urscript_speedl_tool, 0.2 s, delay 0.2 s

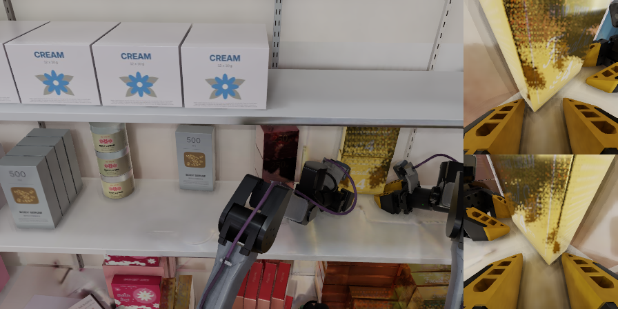R 429 647 873, -70 30 65, 68 -1 74, 52. L 309 645 882, 69 28 67, 69 1 -72, 51. Camera 662, 0 51 86, 100 0 0

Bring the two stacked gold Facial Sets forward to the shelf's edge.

speedl(in_tool([-0.008, -0.046, -0.019, -0.02, -0.03, -0.01]), a=5) # right
rq_move(114) # right
speedl(in_tool([-0.014, 0.043, -0.054, -0.05, -0.01, 0.02]), a=5) # left
rq_move(117) # left
